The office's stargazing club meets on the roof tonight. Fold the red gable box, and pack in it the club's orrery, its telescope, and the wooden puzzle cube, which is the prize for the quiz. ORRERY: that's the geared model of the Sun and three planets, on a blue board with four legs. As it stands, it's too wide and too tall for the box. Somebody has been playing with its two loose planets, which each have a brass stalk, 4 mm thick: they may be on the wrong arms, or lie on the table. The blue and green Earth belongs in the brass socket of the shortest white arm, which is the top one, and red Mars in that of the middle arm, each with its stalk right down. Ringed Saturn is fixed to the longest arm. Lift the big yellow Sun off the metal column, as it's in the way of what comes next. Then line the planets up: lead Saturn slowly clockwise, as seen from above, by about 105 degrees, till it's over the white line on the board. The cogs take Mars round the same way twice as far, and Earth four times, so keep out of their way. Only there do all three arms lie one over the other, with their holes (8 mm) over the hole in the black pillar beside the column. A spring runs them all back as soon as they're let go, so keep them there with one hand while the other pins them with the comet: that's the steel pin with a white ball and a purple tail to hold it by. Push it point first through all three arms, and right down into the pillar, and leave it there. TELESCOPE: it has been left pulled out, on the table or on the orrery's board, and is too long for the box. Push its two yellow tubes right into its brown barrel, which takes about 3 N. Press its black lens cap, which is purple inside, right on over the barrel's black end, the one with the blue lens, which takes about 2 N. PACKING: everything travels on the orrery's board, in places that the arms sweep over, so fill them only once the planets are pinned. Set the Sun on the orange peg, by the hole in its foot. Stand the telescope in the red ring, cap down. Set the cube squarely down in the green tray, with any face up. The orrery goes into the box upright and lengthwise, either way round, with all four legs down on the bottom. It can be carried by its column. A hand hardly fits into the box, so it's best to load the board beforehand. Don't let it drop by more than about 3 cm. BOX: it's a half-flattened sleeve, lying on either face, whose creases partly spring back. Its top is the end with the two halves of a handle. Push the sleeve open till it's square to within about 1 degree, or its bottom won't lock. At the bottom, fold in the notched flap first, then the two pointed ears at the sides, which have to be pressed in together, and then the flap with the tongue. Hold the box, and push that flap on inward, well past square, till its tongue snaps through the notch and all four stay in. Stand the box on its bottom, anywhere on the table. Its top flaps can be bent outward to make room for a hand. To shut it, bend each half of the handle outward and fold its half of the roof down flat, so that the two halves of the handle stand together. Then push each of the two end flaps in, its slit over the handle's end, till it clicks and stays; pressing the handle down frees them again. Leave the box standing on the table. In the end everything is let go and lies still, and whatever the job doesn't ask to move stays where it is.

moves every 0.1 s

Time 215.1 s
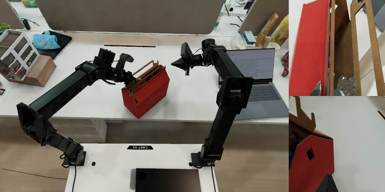C559 R535672405410541517519500598000 L490665375571564528563458435014

L482462496515500513500
L491474493514500515540
L501489492512500516540
L507499492509500515540
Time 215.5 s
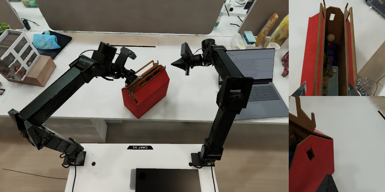C559 R535672405410541517519500598000 L490655372560570538568481429055

L508500494509499514532
L508501495508499513519
L508500495508500512507
L503500499505499507500
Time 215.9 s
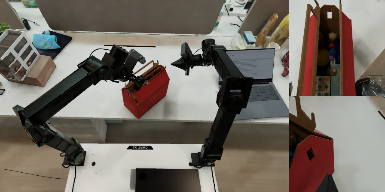C559 R535672405410541517519500598000 L494655369550574544568497427080

L499500501503499503500
L497501502
L498500502
L498500502
